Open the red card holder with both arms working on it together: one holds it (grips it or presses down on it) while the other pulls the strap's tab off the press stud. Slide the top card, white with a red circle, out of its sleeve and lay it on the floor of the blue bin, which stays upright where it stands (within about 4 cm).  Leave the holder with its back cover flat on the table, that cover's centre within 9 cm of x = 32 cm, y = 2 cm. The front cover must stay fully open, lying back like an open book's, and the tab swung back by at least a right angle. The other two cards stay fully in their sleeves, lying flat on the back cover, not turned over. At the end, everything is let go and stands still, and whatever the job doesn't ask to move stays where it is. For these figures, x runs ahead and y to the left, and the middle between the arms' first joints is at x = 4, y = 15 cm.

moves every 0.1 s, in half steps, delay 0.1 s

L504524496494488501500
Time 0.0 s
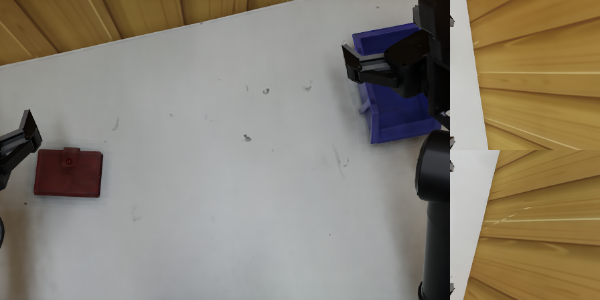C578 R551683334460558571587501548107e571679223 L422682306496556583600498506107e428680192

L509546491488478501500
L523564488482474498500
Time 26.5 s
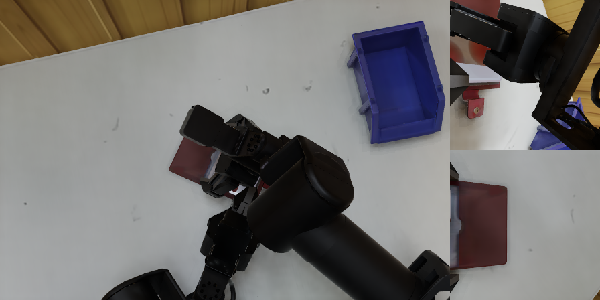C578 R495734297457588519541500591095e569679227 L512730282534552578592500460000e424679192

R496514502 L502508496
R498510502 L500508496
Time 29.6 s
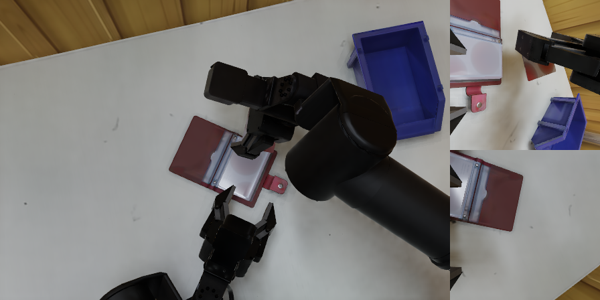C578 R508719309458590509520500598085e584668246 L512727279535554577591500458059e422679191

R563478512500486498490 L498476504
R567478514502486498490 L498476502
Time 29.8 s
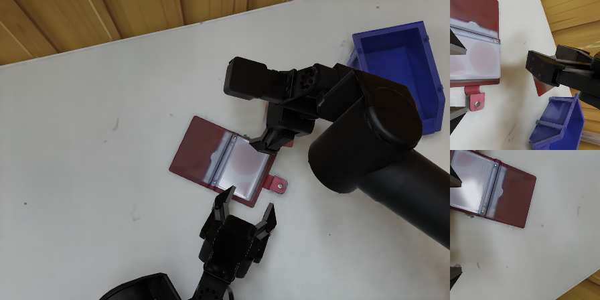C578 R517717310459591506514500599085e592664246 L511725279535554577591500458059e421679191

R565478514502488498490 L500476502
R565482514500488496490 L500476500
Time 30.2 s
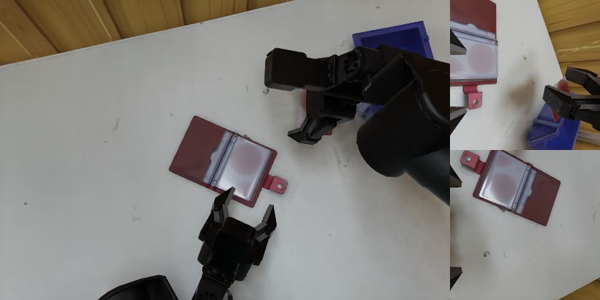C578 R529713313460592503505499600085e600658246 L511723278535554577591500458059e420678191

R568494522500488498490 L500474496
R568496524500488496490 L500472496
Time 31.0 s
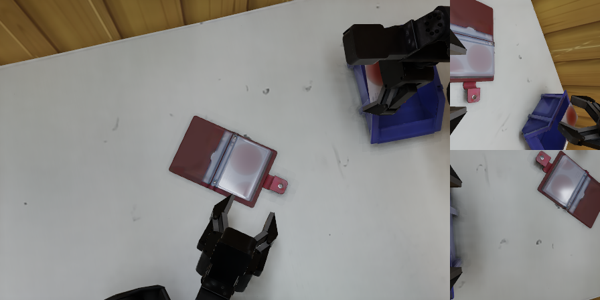C578 R556713322464593496488500599085e609647247 L511716274535554577591500458059e419678189

R527496514500492498490 L498482500
R529498515500494498490 L500482502
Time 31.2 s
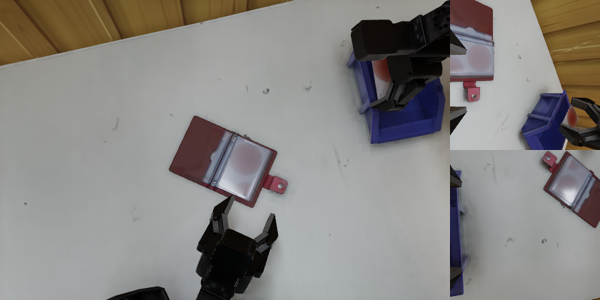C578 R559713324465593495485500599085e609646248 L511715274535554577591500458059e418678189

R521498512500494500490 L500484502
R517498510 L500486504
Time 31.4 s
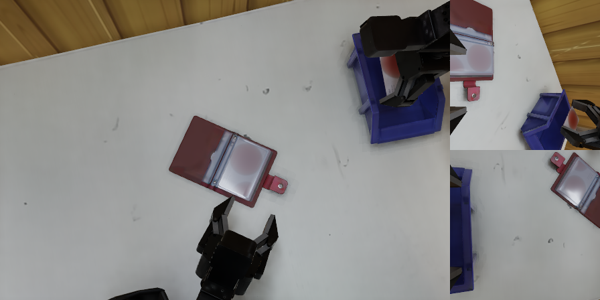C578 R561713325465594494484500599085e609645248 L511715273535554577591500458059e418678189

R513498507500496500490 L500488504
R510498505 L500488504
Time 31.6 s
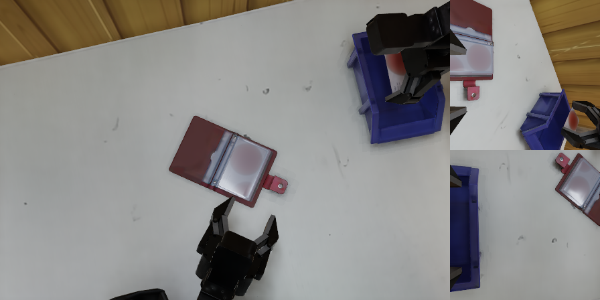C578 R563713326465594494483500599085e609645249 L511714273535554577591500458059e418678189

R507498507 L500486504
R508500505500496500490 L498488504
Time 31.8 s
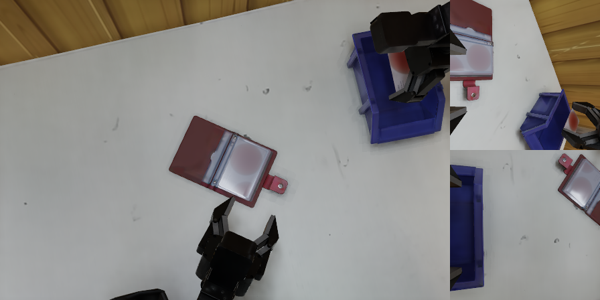C578 R565713326466594493482500598085e609645249 L511714273535554577591500458059e418677189

R508498505 L498488504
R506498505 L500488504
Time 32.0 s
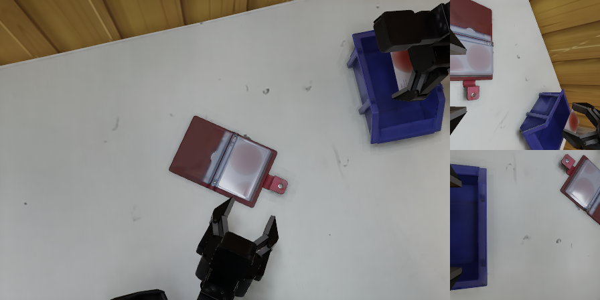C578 R566713327466594493481501598085e609645250 L511714273535554577591500458059e418677189

L500488504
L500490504
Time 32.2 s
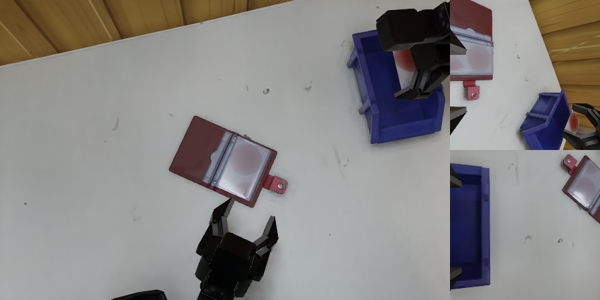C578 R567713327466594493481501598085e609645250 L511713273535554577591500458059e418677189

L499490506
L499490506
L499490506
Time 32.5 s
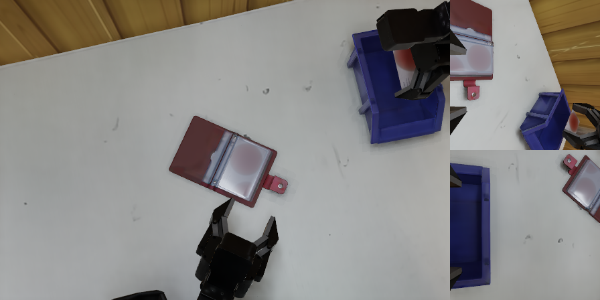C578 R566713327466594493481501598085e609645250 L511713273535554577591500458059e418677188

L500492504
L502494502
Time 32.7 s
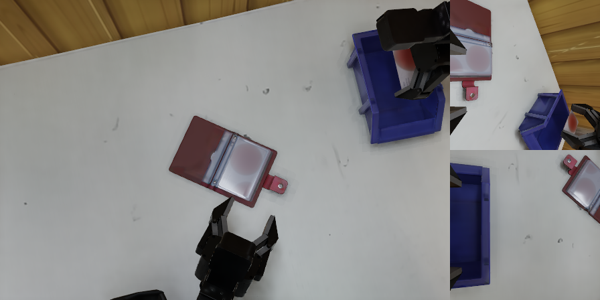C578 R566713327466594493481501598085e609644250 L511713273535553577591500459059e418677189

L502498502
hold
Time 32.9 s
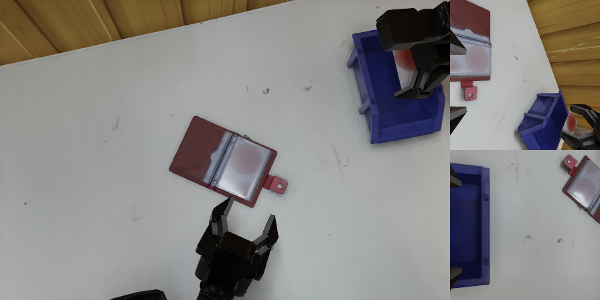C578 R566713327466594493481501598085e609644250 L511712273535553577591500459059e418677189

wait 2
R497528494
R495556486
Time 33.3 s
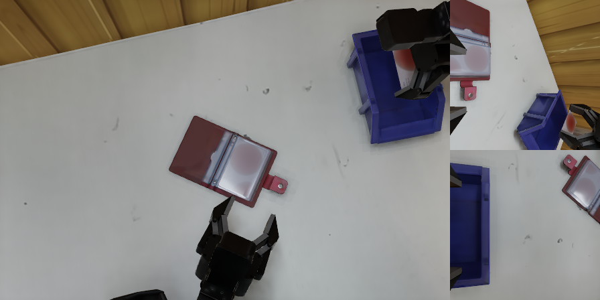C578 R566713327466594493480500598085e609645250 L511712273535553577591500459059e418677189

R497572484
R501566492
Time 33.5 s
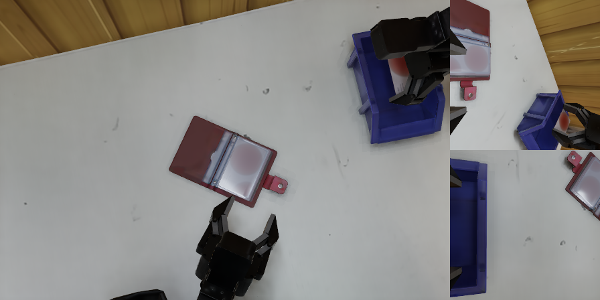C578 R565721326466594493480500598085e607647250 L511712273535553577591500459059e418677189

R502552498
R502538500
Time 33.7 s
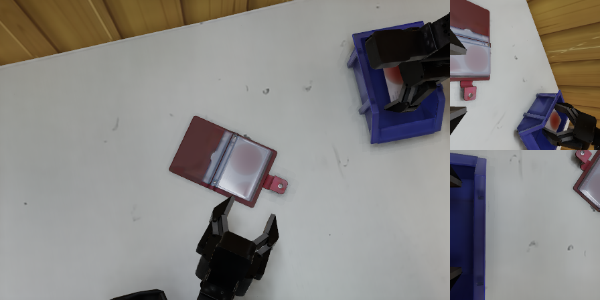C578 R565726325466594493480500598085e606649250 L511712273535553577591500459059e418677189

R500532502
R500528500
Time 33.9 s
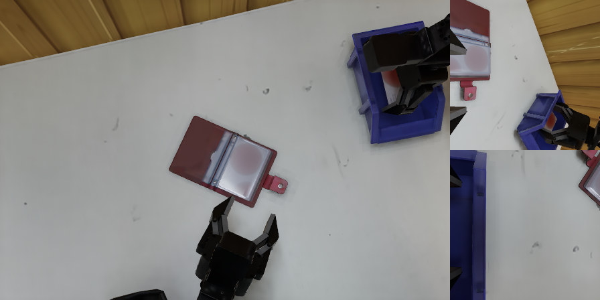C578 R565730325466594493480501598085e604651250 L511712273535553577591500459059e418677189

R500524500
R502520502
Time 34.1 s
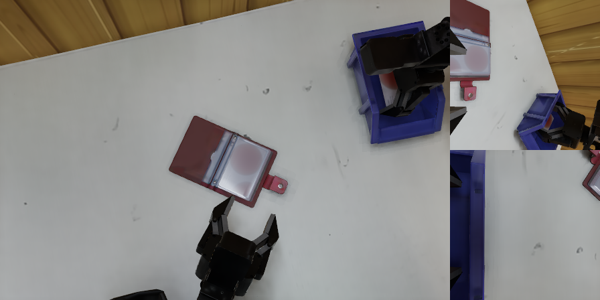C578 R565732325466594493480501598085e603651251 L511712273535553577591500459059e418677189

R500516502
R502512502
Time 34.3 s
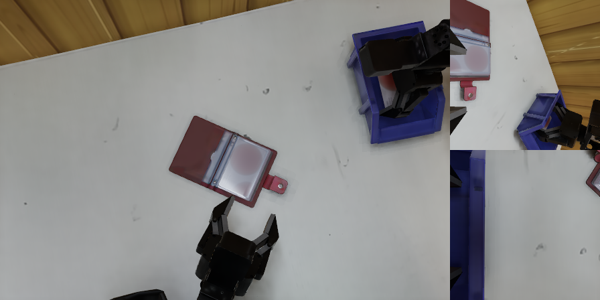C578 R565734325466594492480501598085e602652251 L511712273535553577591500459059e418677189

R502512500
R502514500
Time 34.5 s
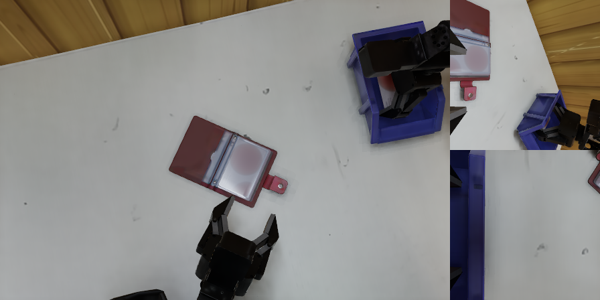C578 R565735325466594492480501598085e602652251 L511712273535553577591500459059e418677189

R500514500
R500508502500500498514
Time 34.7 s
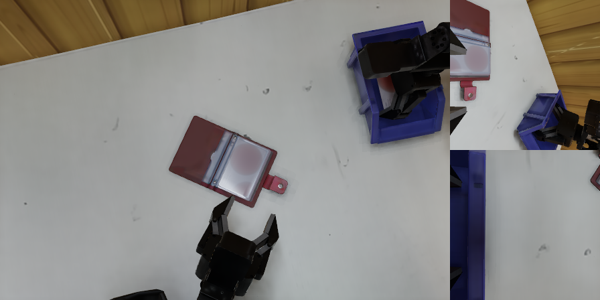C578 R565736325466594492480501598085e602653251 L511712273535553577591500459059e418677189

R500502502500500498506
hold
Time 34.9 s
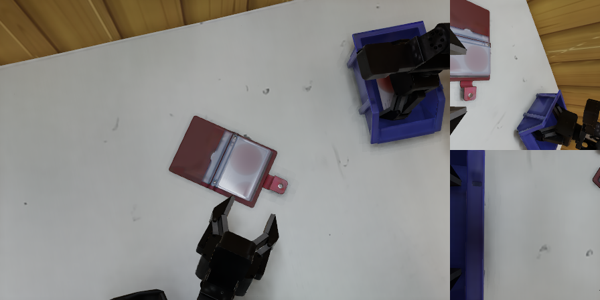C578 R565736325466594492480501598089e601653251 L511712273535553577591500459059e418677189

hold
hold
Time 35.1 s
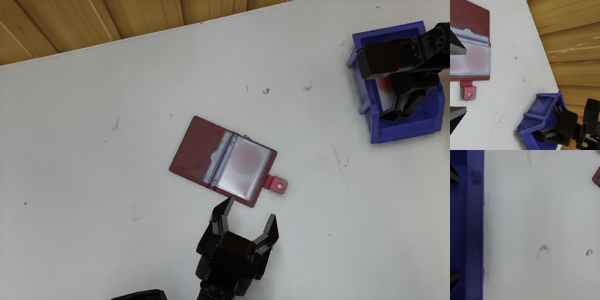C578 R565736325466594493480501598091e601653252 L511712273535553577591500459059e418677189

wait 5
R500468500
R500436500
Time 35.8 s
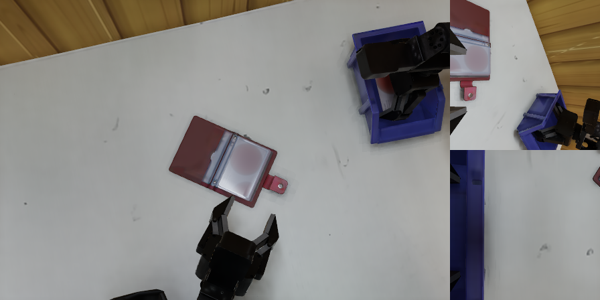C578 R565735325466594492480501598091e602652251 L511712273535553577591500459059e418677189

R504404504
R504392502
